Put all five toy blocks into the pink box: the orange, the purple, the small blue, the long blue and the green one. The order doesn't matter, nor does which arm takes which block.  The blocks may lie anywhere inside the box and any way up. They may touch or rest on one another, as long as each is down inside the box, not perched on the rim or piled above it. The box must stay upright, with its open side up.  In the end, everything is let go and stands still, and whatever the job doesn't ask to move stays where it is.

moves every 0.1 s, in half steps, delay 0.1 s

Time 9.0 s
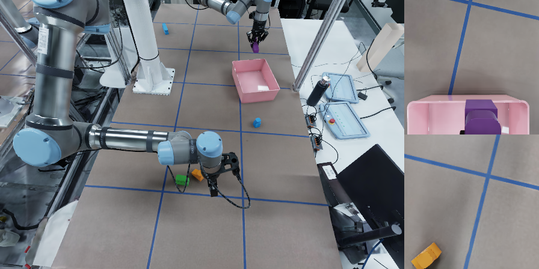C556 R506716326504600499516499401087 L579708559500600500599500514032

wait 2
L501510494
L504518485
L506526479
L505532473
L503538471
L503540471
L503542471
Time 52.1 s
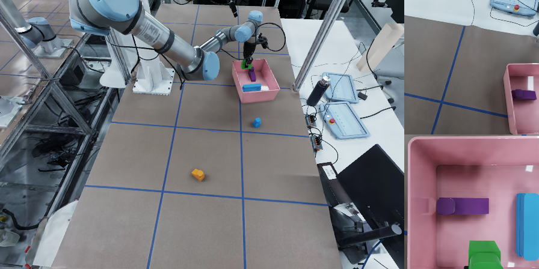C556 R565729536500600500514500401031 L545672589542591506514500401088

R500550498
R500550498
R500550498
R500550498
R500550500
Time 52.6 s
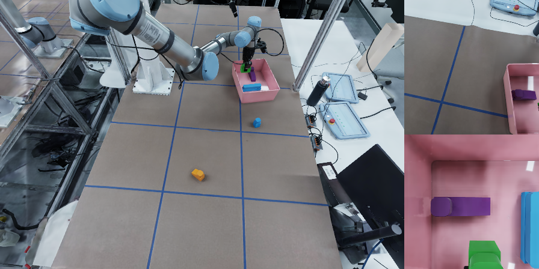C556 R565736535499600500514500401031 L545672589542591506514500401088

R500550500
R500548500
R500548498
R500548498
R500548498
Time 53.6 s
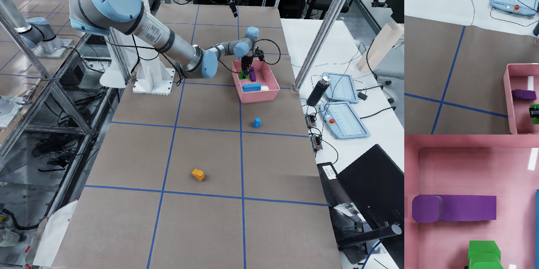C556 R565751535499600500514500401031 L545672589542591506514500401088

R500526500
R500518498500500500518
R500512498500500500518
R500506498500500500518
R500502500500500500518
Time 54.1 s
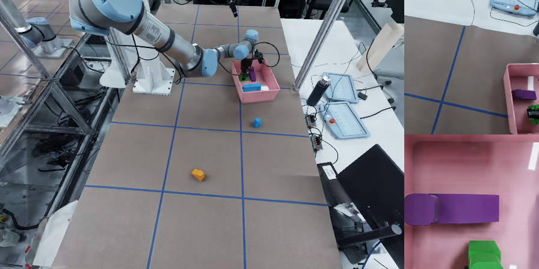C556 R565755535499600500514500401031 L545672589542591506514500401088

R500482500500500500518
R500464500
R499428494
R498400484
R486380453500500500538
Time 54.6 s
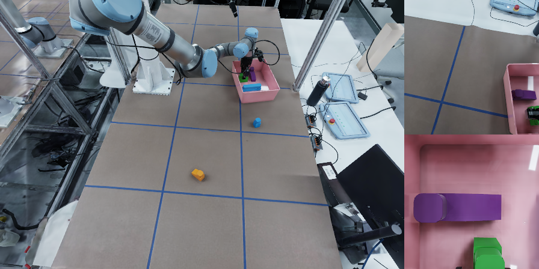C556 R565751536500600500514500401049 L545672589542591506514500401088

R473366427500500500538
R460366398500508500538
R465398411498508500538
R460400398498516500530
R455402389498522500516
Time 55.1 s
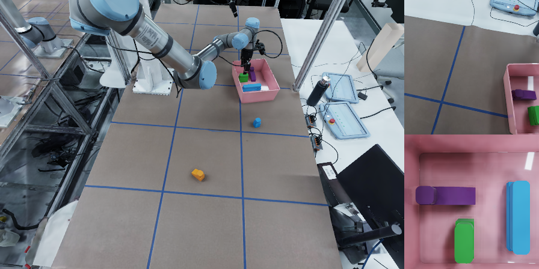C556 R561732527500600500513500401079 L545672589542591506514500401088

R449396375500528500500
R443392362500532500500
R455416389500526500500
R452414385500528500500
R450414381500528500500
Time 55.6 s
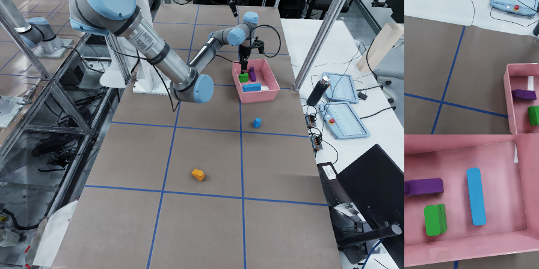C556 R554718510500600500500500400087 L545672589542591506514500401088

R446406369500530500500
R447410371500532500500
R449416379500534500500
R460434402500536500500
R469448421498536500500
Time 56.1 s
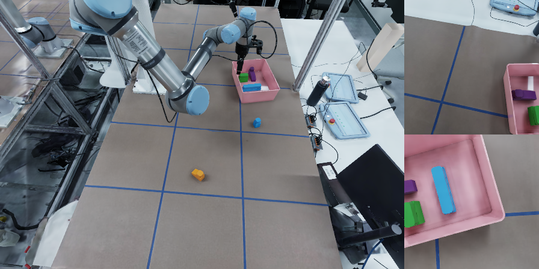C556 R546705493500600500484500401087 L545672589542591506514500401088

R480466446498528500500
R488480465498518500500
R493488479500510500500
R497494488
R499498492
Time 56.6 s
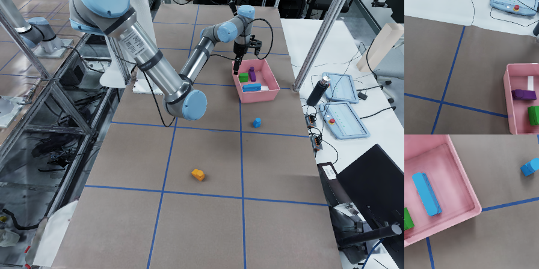C556 R543699486500600500472500404087 L545672589542591506514500401088

R499498494
R499500494
R500500496
hold
hold
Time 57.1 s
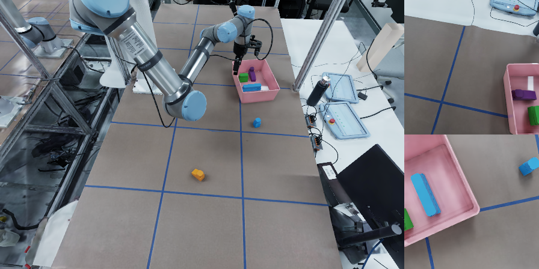C556 R543699485500600500471500404087 L545672589542591506514500401088

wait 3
R501506492
R502524466500504500500
R503552425500508500500
R503584375500512500500
R497612321500518500500
R485636270500522500500
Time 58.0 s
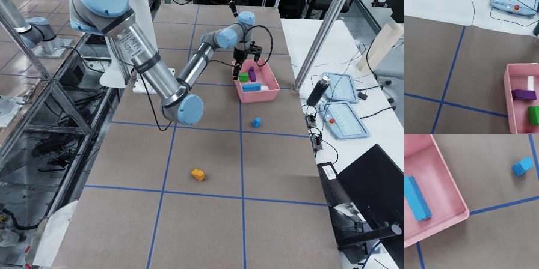C556 R543705477500600500469500405087 L545672589542591506514500401088

R483610309500518500500
R465616275500520500500
R443618243500524500500
R449594291500520500500
R423598255500522500500
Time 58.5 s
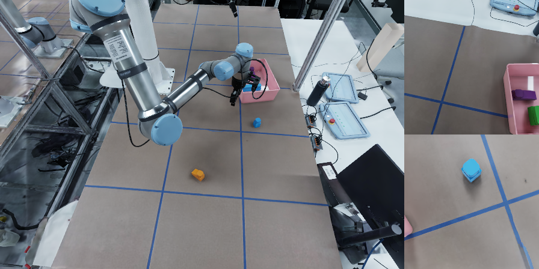C556 R540723444500600500459500409087 L545672589542591506514500401088

R438568318500516500500
R410572281500520500500
R380570250500524500500
R395554295500520500500
R368550272500522500500
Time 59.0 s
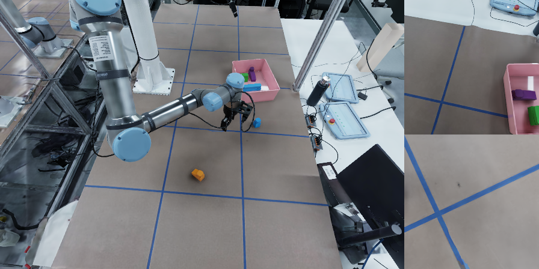C556 R528735411500600500449500414087 L545672589542591506514500401088

R346540269500524500500
R374528318500518500500
R355520314500520500500
R350512324500518500500
R346504335502518500500
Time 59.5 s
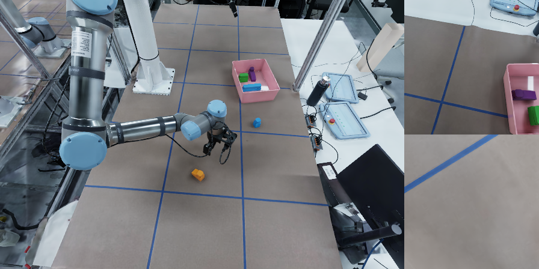C556 R508741379500600500440499420087 L545672589542591506514500401088

R356500356502516500500
R386496391502514500500
R423496431500510500500
R455496461
R478498481
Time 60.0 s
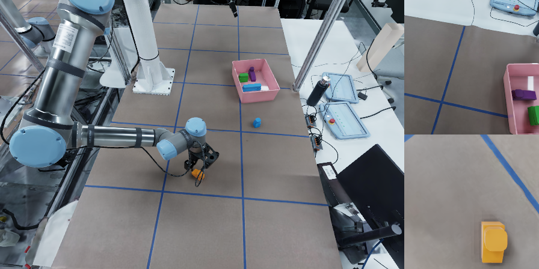C556 R489742359500600500434500425087 L545672589542591506514500401088

R489498491
R496500496
hold
hold
hold
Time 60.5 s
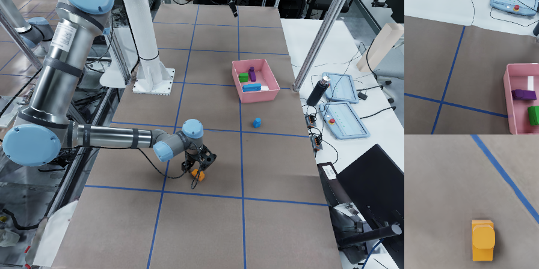C556 R487741357500600500433500426087 L545672589542591506514500401088

hold
R505510495
R509518491
R512528484500498500500
R516536482
R516540482
R516542484
R514544486
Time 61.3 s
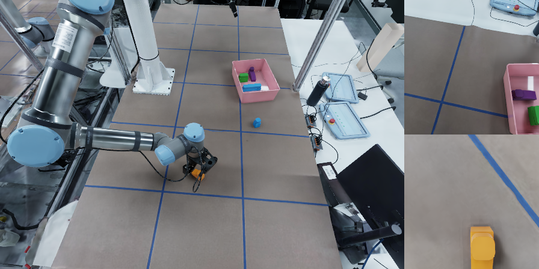C556 R489745355500600500433500425087 L545672589542591506514500401088

R512546486
R511546489
R509548491
R507546493
R505544495
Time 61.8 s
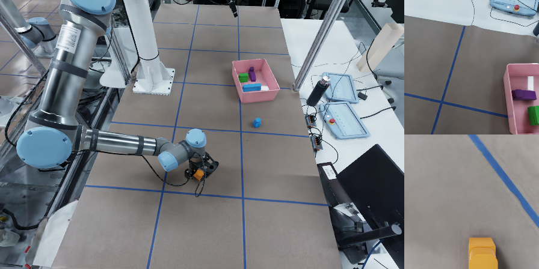C556 R490752353500600500434500425087 L545672589542591506514500401088

R506538497500498500460
R504532500500498500460
R504522500500498500460
R502512500
R502506500500500500460
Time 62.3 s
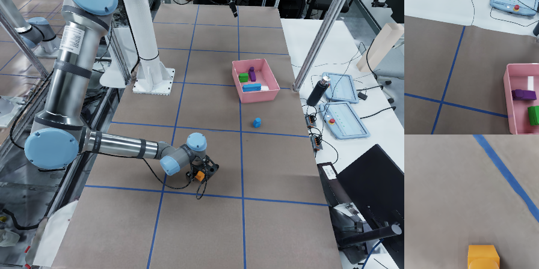C556 R491757353500600500434500425072 L545672589542591506514500401088

R502502502500500500460
R502500502500500500460
R502498502500500500460
R502496500500500500460
R500496500500500500467
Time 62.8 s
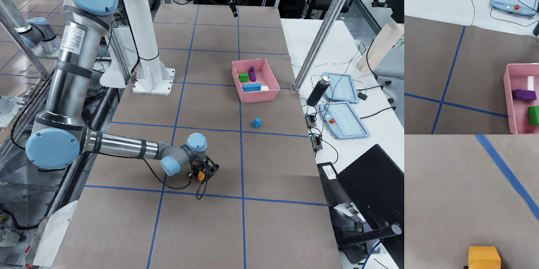C556 R491758353500600500434500425032 L545672589542591506514500401088

R500480502500500500469
R502462502500500500469
R512432519500506500469
R520408534500512500490
R538388562500518500490
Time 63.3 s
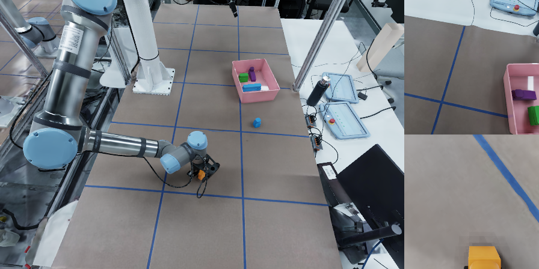C556 R492754354500600500434500425031 L545672589542591506514500401088

R550376583500522500490
R562372601500524500490
R552400584500518500490
R557400590500520500490
R560400596500520500490
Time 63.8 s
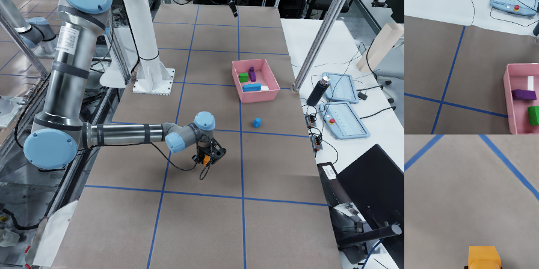C556 R499737365500600500427500432031 L545672589542591506514500401088

R567394609500522500490
R575388620502524500490
R558412596502518500490
R560410600502518500490
R565410603500520500490
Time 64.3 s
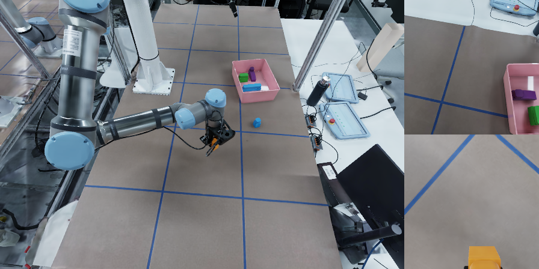C556 R509723381500600500420500440031 L545672589542591506514500401088

R572402614500522500490
R570406613500524500490
R565412605500524500490
R552428584500526500490
R540444566500526500490
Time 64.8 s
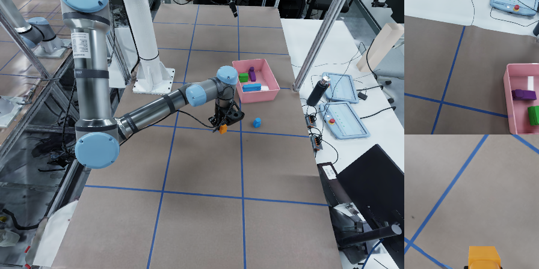C556 R519710397500600500414500450031 L545672589542591506514500401088

R525462543500520500490
R515476526500514500490
R508486513500508500490
R503492506
R502494504
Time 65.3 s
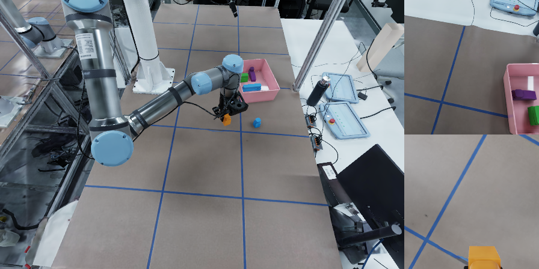C556 R523704403499600500409499458031 L545672589542591506514500401088

R500496502
R500496500
hold
hold
hold
